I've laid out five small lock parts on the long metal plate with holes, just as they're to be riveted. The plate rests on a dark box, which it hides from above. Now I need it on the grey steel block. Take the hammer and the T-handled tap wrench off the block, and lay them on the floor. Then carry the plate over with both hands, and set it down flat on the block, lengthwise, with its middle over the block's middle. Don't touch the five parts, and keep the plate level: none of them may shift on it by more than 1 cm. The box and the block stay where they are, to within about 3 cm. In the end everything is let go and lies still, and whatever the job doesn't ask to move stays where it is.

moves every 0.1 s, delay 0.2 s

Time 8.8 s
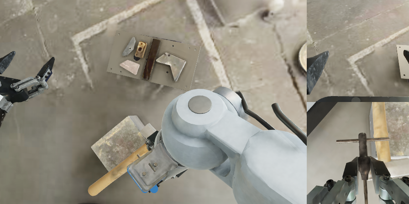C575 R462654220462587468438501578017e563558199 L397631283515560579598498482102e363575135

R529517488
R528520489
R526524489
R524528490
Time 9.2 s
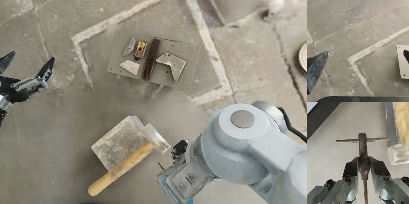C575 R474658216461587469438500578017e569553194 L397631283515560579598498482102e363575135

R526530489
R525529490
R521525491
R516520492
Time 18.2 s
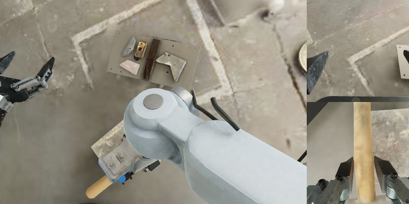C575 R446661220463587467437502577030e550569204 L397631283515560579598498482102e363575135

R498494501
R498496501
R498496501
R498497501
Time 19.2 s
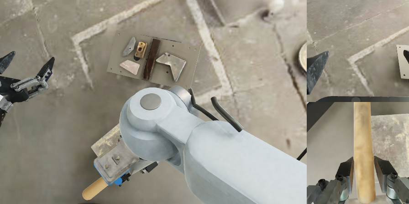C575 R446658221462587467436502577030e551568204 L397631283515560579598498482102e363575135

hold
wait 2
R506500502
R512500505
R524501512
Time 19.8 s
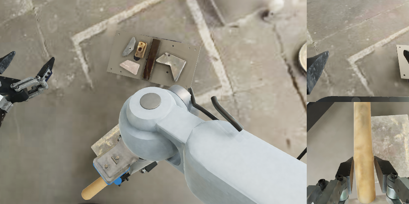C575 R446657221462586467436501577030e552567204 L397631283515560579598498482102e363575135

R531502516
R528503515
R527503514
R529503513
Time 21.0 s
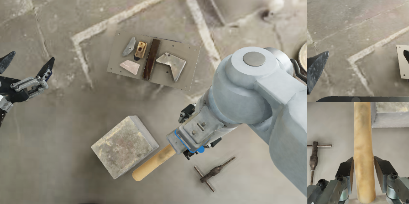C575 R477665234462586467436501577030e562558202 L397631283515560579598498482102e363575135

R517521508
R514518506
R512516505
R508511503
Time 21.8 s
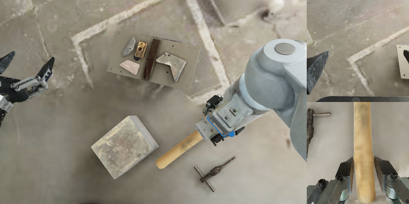C575 R487677238462586467436501577030e560560203 L397631283515560579598498482102e363575135

R503509501
R502508500
R502508500
R501505499500500499521
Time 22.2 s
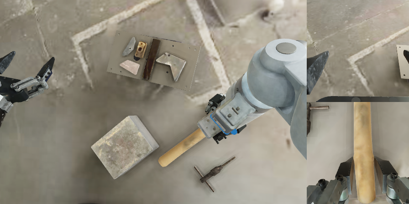C575 R488679239462586467436501577030e559561204 L397631283515560579598498482102e363575135

R501503499500500499521
R500502499500500500519
R502503499500500500506
R502503499
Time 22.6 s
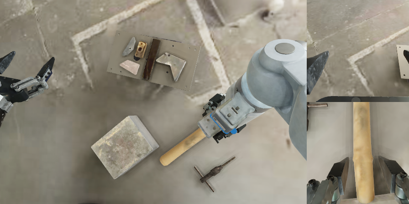C575 R488680239462586467436501577046e558562204 L397631283515560579598498482102e363575135

R502503499
R502503499
R502503499
R501502498
R501501498
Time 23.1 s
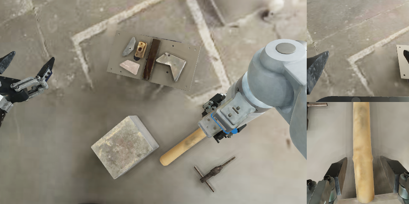C575 R488681239462586467436501577049e558562204 L397631283515560579598498482102e363575135

hold
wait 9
R500497500499502500500 L502502501498501499460
R499493501498504500500 L503504502497502498460
R499484501496508501500 L505506506494503496460
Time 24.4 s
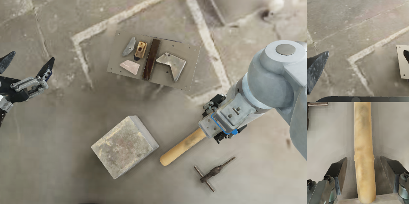C575 R489681239462586467437501578049e558562203 L398632283516560578598497482097e363575136

R499478502495511502500 L507509507490504495460
R500475503493513503500 L510510511488505494472e479507534
R499473503492515503500 L511512512487506493485e463501545
R499478505492516503483 L510514513486507493500
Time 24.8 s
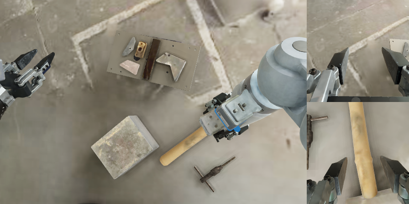C575 R488674239456583467447505585049e561560201 L401635284524568569597488478042e359577143

R499483504492517503483 L511515512486508493500
R499491505491517503487 L508517512486508495500
R500496506491516503500 L510518511485508494500e456469570
R500499507491517502500 L509518512485507494500e466467571
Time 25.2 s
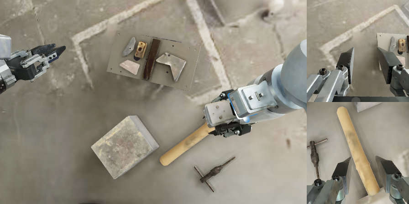C575 R488666241444577469468514594035e565557198 L408641288539577551592472473033e341572166

R499499507491517502500 L508517513486507494500
R499499507492517503500 L509517512486508494500
R499499508492517503500 L508518512485507493500e494465572
R500500507491517503500 L504518513485507494500
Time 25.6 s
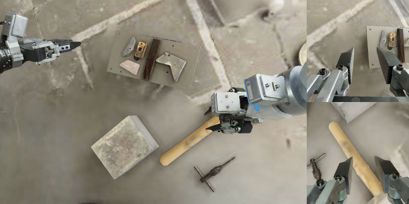C575 R487665243434571475490525596033e565558195 L415647291552581529585455472033e330560193

R500500508491517503500 L502520513485507495500
R500500507491517503500 L506519513485507495500
R499499507492517503500 L503519514486507495500
R499499507492517503500 L498517514488506497500
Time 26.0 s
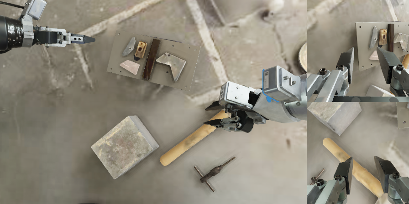C575 R487665246426565483512537592033e565559191 L422653294564577504575439475033e335548221

R500499507491517503500e499506483 L494518513489505499500e557485554
R499499507491517503500e499506483 L493514510493503500500
R498498508492517503500 L491512509496502502500
R498498506492517503500 L491506505
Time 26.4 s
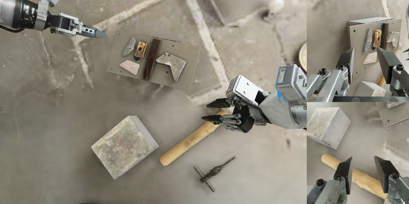C575 R487664249420560494531549581033e565561186 L427658297570570485567429481033e353541243

R498498506491517503500 L495504502
R499498506491517503500 L497500502
R498497507492517503500
R498498506492516503500 Le506494506
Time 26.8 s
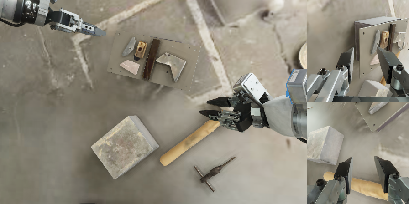C575 R486664252418557507547560565033e565562180 L425661298569571482568429482033e362541248

R498498506492516504500 Le507493507
R498497508491517504500 L498501499
R497498506491517503500
R497497507492517503500
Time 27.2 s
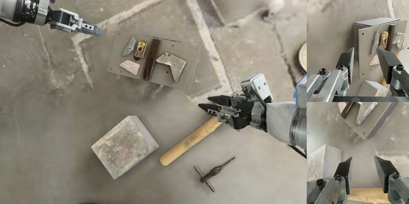C575 R486663255419554521557569544033e564562173 L425661298569571483568429483033e363539249

R496496506492517504500
R496497506492516504500 Le507495506
R496497506492516504500 Le508494506
R497496507492517504500 L498502498
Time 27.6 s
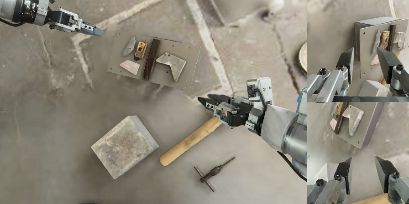C575 R486663257423554533562576520033e563563166 L425660299569570483568429483033e364539250

R497496507492517503500 L498501498
R497495506493515503500
R496494506494513503500e498500491
R498496505496509502500e502498497 Le507497504
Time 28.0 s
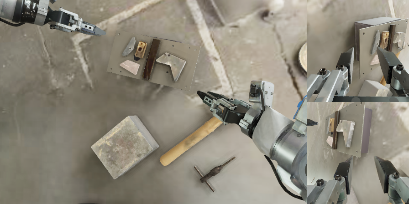C575 R486663260430556545561579496033e560565158 L425661298569571482568429482033e366538251

R498496502497505502500 Le508496505
R499498501498502501500 L498502498
hold
R500499502
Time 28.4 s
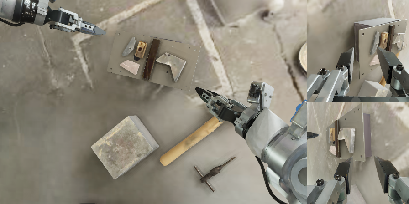C575 R485661261434557549557580485033e560565156 L425660299569571483568429483033e367537252

R500499503
R500499503
R500498503
R500499502
R500499502
R500499502
R500499503
R500499503
R500499502
R500499502
R500499502
R497501504 L503503500
R493504506 L505507499
R487509510 L511513498
R483513512 L514516498
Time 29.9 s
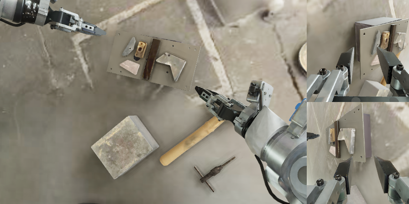C575 R484662262434557549557580484033e559566157 L425661298568571482569429482033e368538252

R483513512 L515516497
R485513511e492510515 L512513498
R491509508e497505513 L508509499
R495505505 L505505500
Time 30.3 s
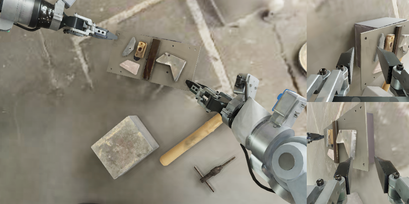C575 R478666266434557549557581484033e554570160 L430667297568571482568429482033e373543251

R498502503500500500467 L501502501500499500467
R499501502501500500467 L500501502500500500467
R500500501501500500479 L499500501500500500479
R498499501500500501491 L500500501501500500488
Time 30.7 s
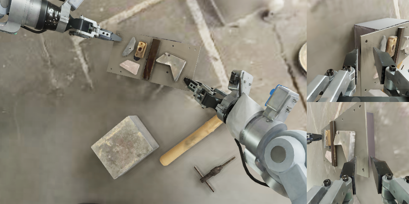C575 R477668267434557549557580484016e554572163 L432669296569570482568429483018e375545250

R498498501500500501491 L500499501501500500488
R498498502500500501491 L500499501500500500488
R498496502 L500497501
R498493501 L500494501
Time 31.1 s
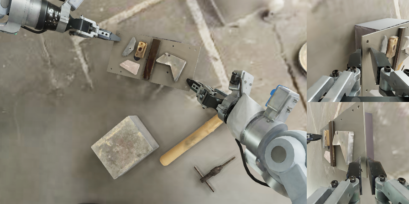C575 R477669267434557549557580485010e554572163 L432669296569570483568429482014e374545250

R498486501 L500488501
R499481503 L501482502
R498478504 L501479503e491473510
R498478503e512489500 L501479503e493474509
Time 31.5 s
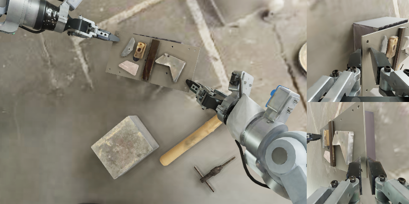C575 R477666267434557548557580484010e555571163 L432667296568571482569429482014e373542251

R498483502e511490502 L500484501
R498487502 L500489500
R497492503 L499494501
R498494503 L500496502
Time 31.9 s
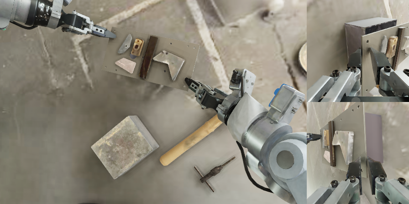C575 R477660267434557548557580484010e558567162 L432661296568571482568429482014e370535254

R498496502 L500498502
R498496502 L500498502
R498496502 L500498502
R498496502 L500498502
R498496502 L500498502
R499496502 L500498501
R499497502 L500498501
R498498502
R499498501
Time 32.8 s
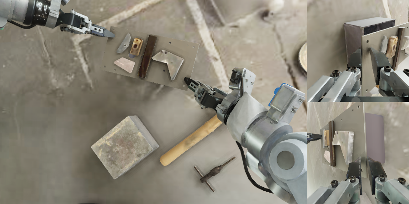C575 R477659267433557548557580484010e559567162 L432660296569571482568429482013e369534254

R499498501
R499498501
R499498501
R499498501
R499499501
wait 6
R499499500 L499500498500499500490
R499499498500499500491 L498500495500498500490
R498499496500497500491 L496500489500496500490
R498500493500495500491 L495500484500496500490
R498500491500493499491 L494500478499494500490
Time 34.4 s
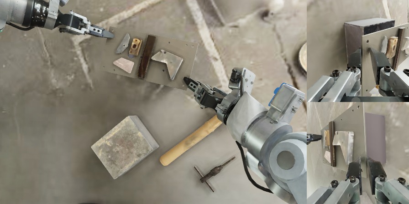C575 R476659267433556548557581485010e559567163 L431660296569571485569429483013e367532254

R499501489500491499491e511491513 L494500474499493500490
R498501487500490499491e512490517 L492499467499491499490e473483491
R498502485500489499491 L492498463499490499490e470484487
R496502484500488499491 L491499459498490500490
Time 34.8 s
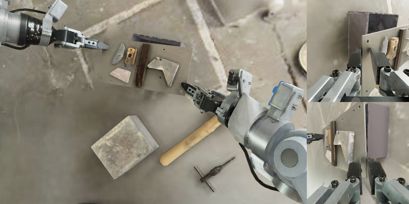C575 R475658264428556542558581491010e561565165 L427660289570571492570430490014e357527251

R497503484500488499491 L492499459499490499490
R499502491500492499491 L497498472499494499490
R499502490499493499491e508491517 L497498470498494499490
R499502489500491499491e509490521 L496498467499492499490e473500477
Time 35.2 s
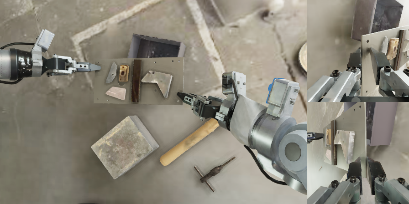C575 R473658258423556530559581500010e564563171 L422660276570571503571430501013e345522245

R498502490500492499491 L498499470499493499490e478502480
R498503490500492499491 L498500469499493499490
R498502489500490499491 L498498466499492499490
R497502489500492499491e504494516 L498499469498494499490
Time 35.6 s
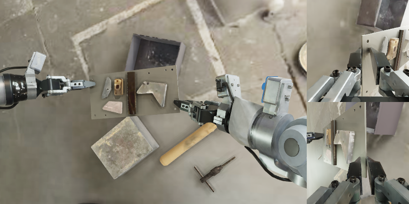C575 R471658254420556522558581506010e566560176 L419660267570571511571430508013e336522239

R497503489500493499491e504493518 L499500468498493499490e483504479
R496502489500490499491 L498499465499491499490e480506473
R497502490500492499491 L499499469499494499490
R496502491500493499491 L500499470499494499490
